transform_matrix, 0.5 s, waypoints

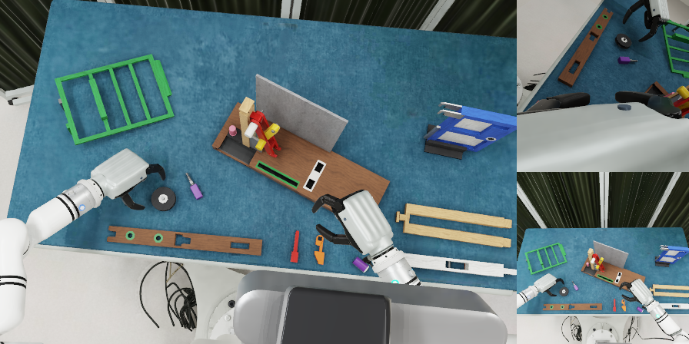R 320 -87 188, -4 82 -57, 87 32 39, 25, tips -9 78 132, -8 126 138, -15 90 84, -33 89 79, -52 94 76. L 362 273 51, -23 -43 -87, 89 -46 0, 70, tips -7 49 137, -7 137 145, 6 84 87, 23 85 82, 42 91 79. Camera 202 15 1118, 21 2 -98, 10 -99 0
right matrix: -0.498 0.866 -0.045 0.320 0.480 0.318 0.817 -0.087 0.722 0.385 -0.574 0.188; gripper: 0.025; thumb: -0.009 0.078 0.132; index: -0.008 0.126 0.138; middle: -0.015 0.090 0.084; ring: -0.033 0.089 0.079; little: -0.052 0.094 0.076
left matrix: 0.403 0.887 -0.225 0.362 0.773 -0.462 -0.434 0.273 -0.489 0.001 -0.872 0.051; gripper: 0.070; thumb: -0.007 0.049 0.137; index: -0.007 0.137 0.145; middle: 0.006 0.084 0.087; ring: 0.023 0.085 0.082; little: 0.042 0.091 0.079

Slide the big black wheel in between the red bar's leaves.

right matrix: -0.498 0.866 -0.045 0.320 0.479 0.318 0.818 -0.087 0.723 0.386 -0.573 0.188; gripper: 0.030; thumb: -0.009 0.079 0.132; index: -0.008 0.125 0.138
left matrix: 0.405 0.886 -0.227 0.351 0.771 -0.464 -0.436 0.255 -0.492 0.002 -0.871 0.017; gripper: 0.077; thumb: -0.007 0.050 0.137
